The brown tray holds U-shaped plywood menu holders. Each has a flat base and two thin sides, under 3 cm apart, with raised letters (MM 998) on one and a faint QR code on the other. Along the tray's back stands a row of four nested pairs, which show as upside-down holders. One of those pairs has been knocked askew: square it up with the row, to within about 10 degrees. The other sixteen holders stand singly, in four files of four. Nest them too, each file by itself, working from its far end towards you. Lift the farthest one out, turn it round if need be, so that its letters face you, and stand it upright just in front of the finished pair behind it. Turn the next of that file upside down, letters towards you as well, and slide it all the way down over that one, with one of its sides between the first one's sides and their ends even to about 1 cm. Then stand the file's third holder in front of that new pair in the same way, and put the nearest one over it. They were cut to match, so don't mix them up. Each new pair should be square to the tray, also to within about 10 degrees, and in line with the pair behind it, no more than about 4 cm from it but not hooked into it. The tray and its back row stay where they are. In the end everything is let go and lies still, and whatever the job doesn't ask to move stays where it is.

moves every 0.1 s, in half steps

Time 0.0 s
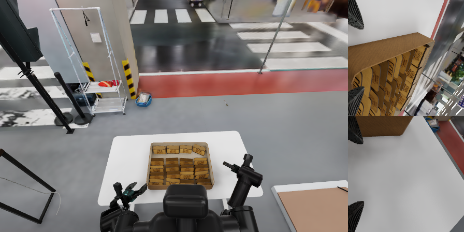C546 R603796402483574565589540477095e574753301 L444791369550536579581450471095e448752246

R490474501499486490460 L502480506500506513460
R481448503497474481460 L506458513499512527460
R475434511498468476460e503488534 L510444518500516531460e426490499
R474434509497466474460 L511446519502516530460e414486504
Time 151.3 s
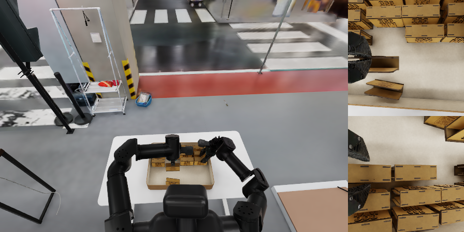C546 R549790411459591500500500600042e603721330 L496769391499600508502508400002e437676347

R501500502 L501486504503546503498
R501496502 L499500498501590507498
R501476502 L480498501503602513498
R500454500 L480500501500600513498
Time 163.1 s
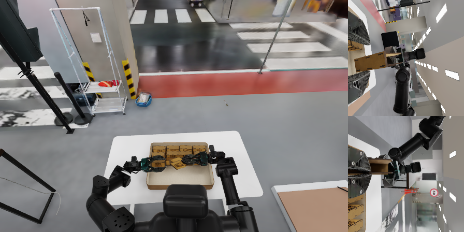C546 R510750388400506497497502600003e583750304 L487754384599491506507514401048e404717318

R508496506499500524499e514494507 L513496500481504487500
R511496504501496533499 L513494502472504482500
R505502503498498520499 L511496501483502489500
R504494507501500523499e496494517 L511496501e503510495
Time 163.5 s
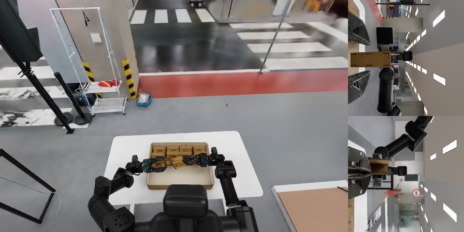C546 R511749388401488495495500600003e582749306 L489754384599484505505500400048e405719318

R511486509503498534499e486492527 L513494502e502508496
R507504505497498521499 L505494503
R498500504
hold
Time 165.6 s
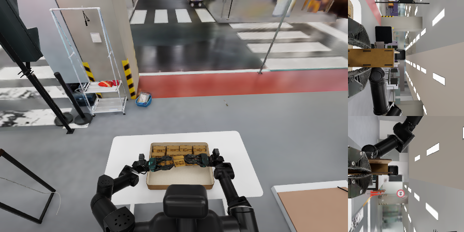C546 R512748389403476495495500600003e585747309 L499752385598483505505500400034e408720320

R500500500502500499514
R502500499500500500508
R520496502500500500505 L489502499
R538492502e532486504 L476504499
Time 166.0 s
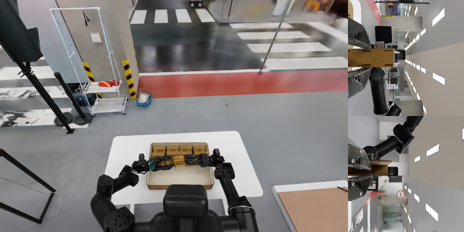C546 R514748389403475494494500600009e587747309 L498752385598483505505500400034e407719321

R558500506502502490500e552480500 L481510505501500517490
R567514509503504479500 L493514511500500534490
R567518511504504473506 L496504511501502538490
R564522511504506471506 L499504508501502538490e465442496
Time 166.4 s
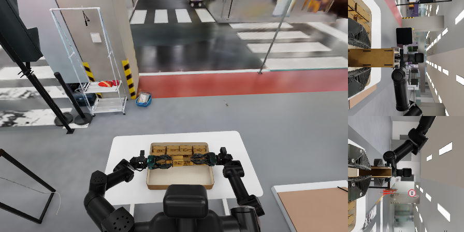C546 R527750390401490495496499600011e597742309 L497756388600507505505500400034e402709321

R564528514504508468505 L499506508501502538490e471448496
R564536514505508462500 L499500511501502536490
R556536513505506462500 L499500511501504536490
R549530511505506462500 L499504508501504538490
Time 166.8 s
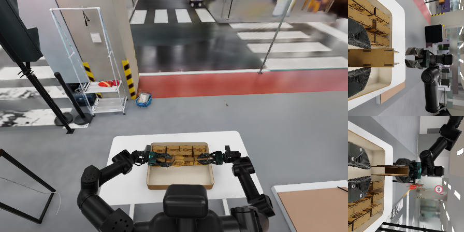C546 R538758393401516500500496600014e608736307 L496759390594534504504500400034e398698322

R542526509506506461500 L499506511501502538490
R538524507506504461500 L501504510501502538490
R531522505505504462500 L502506509501502538490
R525518505505504462500 L503504510500504537490
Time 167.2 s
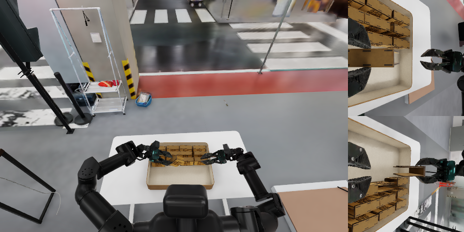C546 R545763394410543505502493600014e616730306 L496761393580560503504501400033e399687325

R522514505506502461500 L502506509500504537490e526466528
R519512504506502461500 L502506509501504538490e530468530
R517510504506504461500 L505502509501504538490
R514508504506504461500 L505502512501504538490
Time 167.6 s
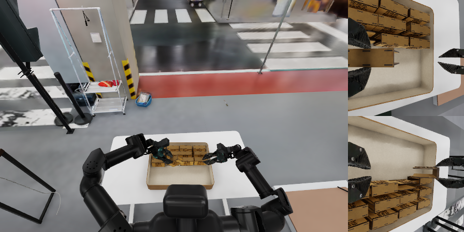C546 R549767395426567508502490599014e621723307 L496763395559580502502501400034e407680332

R511506504505502462500 L502506509500502537490
R511506504505502462500 L498510507501502538490
R508506504505500462500 L498508507501502538490
R508504504505500462500 L500508506499502540490
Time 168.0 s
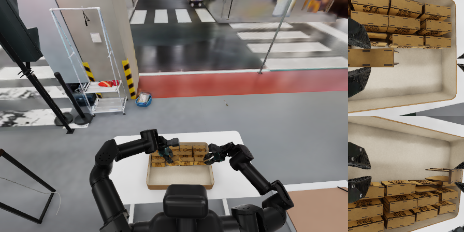C546 R552770395448585511500488599014e622719311 L495766396534594501501501400034e420672340

R504498505505500478500 L498508504498502538490
R497494503503498495500 L500508503498502538490e584490528
L497510505499502540490e589498525
L504510502500502537490
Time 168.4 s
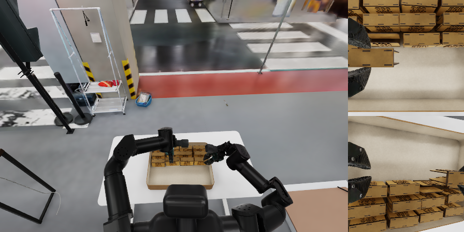C546 R552769395453587512499486599014e621718313 L495768397506600500500500400034e437669346

L501508502500502521490
L500502503501500507490
L494500502
hold
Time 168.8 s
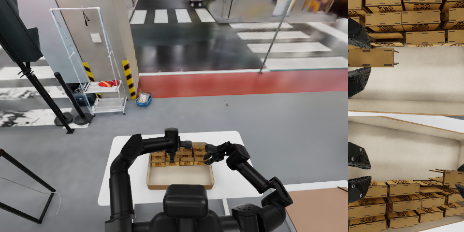C546 R552769395453587512499486599014e621718313 L495768397500600500499500400034e444668347

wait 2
L498502525
L499504551
L498512557
L496518548497500500490
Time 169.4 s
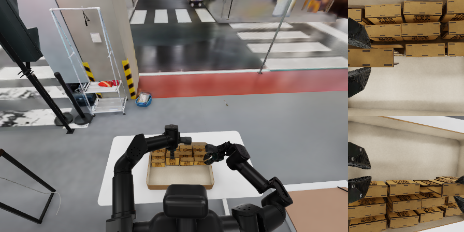C546 R552769395453587512499486599014e621718313 L495769406500600500499500400034e448672348

L498530528e512546505
L496542514e501550504
L506556498
L503558500
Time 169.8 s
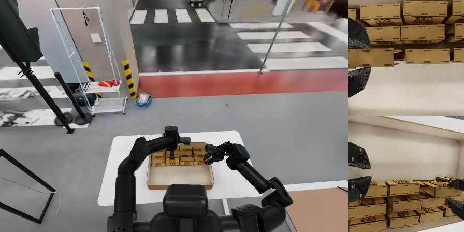C546 R552769395453587512499486599014e622718313 L494778410500600499499499400034e451680349

L503560503
L498564504
L498552501e505550496
L499538498e500544497
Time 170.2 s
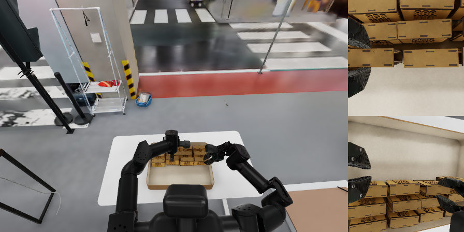C546 R552769395453587512499486599014e622718313 L494788411499600500499500400034e453689348

L505522496
L500512497
L502506499500500500514
L502504499500500500509
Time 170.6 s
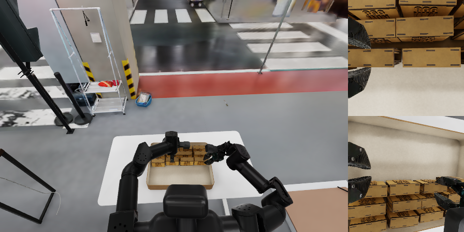C546 R552769395453587512499486599014e622718313 L494791410500600499499499400038e453691348

L503502500500500500507
L503498500
L502470499e484496500
L502442499e476482502
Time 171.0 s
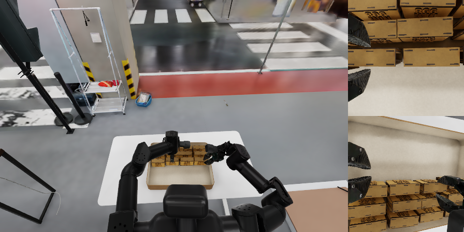C546 R552769395453587512499486599014e622718313 L494789410499600499499499400042e452691348

L505424493
L504414486
L483422483508502485500
L462436483515502471500
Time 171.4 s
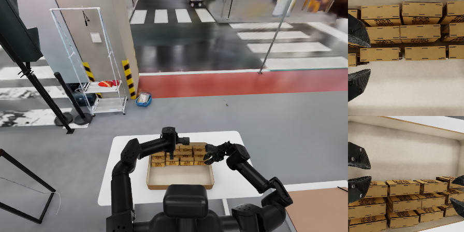C546 R552769395453587512499486599014e622718313 L492771408507600503499503400042e439683347

L442444481517500467500
L452444475516502466500e352512436
L475466482509502479500e418514459
L494492492502500493500
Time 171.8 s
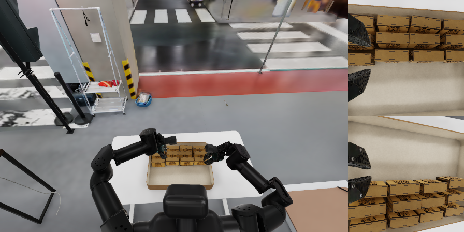C546 R552769395453587512499486599014e622718313 L483763405524596512501512401042e414683338

L509500495
hold
hold
hold
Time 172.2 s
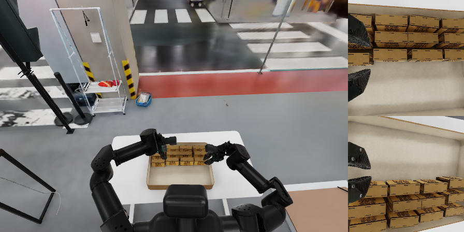C546 R552769395453587512499486599014e622718313 L484763404524596512500512401042e414683338

hold
hold
hold
hold
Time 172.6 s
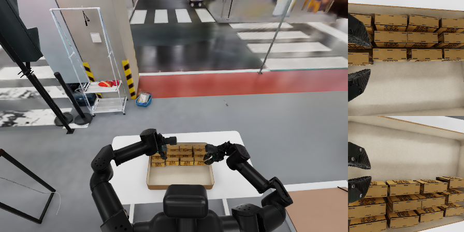C546 R552769395453587512499486599014e622718313 L484763404524596512500512401042e414683338

hold
hold
hold
hold
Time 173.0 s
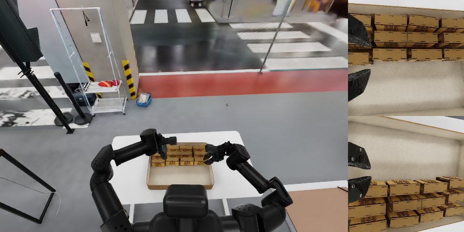C546 R552769395453587512499486599014e622718313 L484763404524596512500512401042e415683338

done
